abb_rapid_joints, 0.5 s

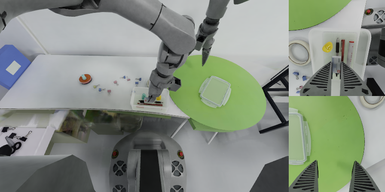R joints 54 -28 -138 -50 12 37 57, 635 -291 109, 8 -6 -99, 60 80 0, 107. L joints -51 -2 118 -95 -93 71 -2, 389 -6 41, 9 18 -98, -99 8 -8, 25. Base. Head 0 57. Camera 45 25 607, 54 0 -84, 0 -100 0
T_ROB_R: MoveAbsJ [53.5,-28.0,-137.6,-50.1,11.8,37.2,57.4], vmax, fine, tool0;
T_ROB_R: g_MoveTo 106.5;
T_ROB_L: MoveAbsJ [-51.2,-2.4,118.2,-94.6,-92.6,71.5,-2.3], vmax, fine, tool0;
T_ROB_L: g_MoveTo 25.4;
Set_base [0.0,0.0,0.0];
Set_head [0.0,57.5];

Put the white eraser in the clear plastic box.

T_ROB_R: g_MoveTo 107.6;
T_ROB_L: MoveAbsJ [-52.3,-3.5,119.3,-94.2,-93.4,69.7,-2.2], vmax, fine, tool0;
T_ROB_L: g_MoveTo 18.5;
